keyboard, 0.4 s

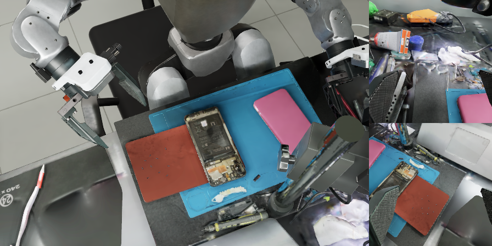R -93 558 297, 66 59 -47, -61 5 -79, 82. L 323 663 370, 30 34 -89, -93 -9 -35, 82. Camera 766, 0 89 46, 100 0 0

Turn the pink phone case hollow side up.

L> a6 f17 s18 i2 q3 j9
